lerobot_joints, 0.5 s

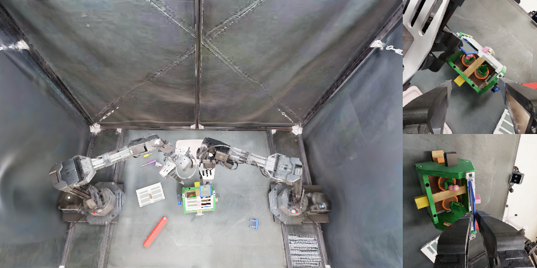R joints -20 21 -20 29 101 159, 45 -38 210, -52 -5 -85, -85 -4 53, 1. L joints 27 -1 7 -40 69 72, 71 43 257, -42 -52 -74, -80 61 3, 61. Camera -208 8 1243, 44 -2 -90, 0 -100 3
{"right_j1.pos": -19.8, "right_j2.pos": 21.2, "right_j3.pos": -19.7, "right_j4.pos": 28.6, "right_j5.pos": 100.5, "right_j6.pos": 159.1, "right_grip.pos": 2, "left_j1.pos": 27.4, "left_j2.pos": -0.8, "left_j3.pos": 6.7, "left_j4.pos": -39.9, "left_j5.pos": 68.7, "left_j6.pos": 72.4, "left_grip.pos": 99}

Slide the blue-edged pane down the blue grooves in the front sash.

{"right_j1.pos": -19.7, "right_j2.pos": 20.0, "right_j3.pos": -17.2, "right_j4.pos": 28.8, "right_j5.pos": 98.9, "right_j6.pos": 158.4, "right_grip.pos": 0, "left_j1.pos": 27.4, "left_j2.pos": -0.8, "left_j3.pos": 6.7, "left_j4.pos": -39.9, "left_j5.pos": 68.7, "left_j6.pos": 72.4, "left_grip.pos": 100}
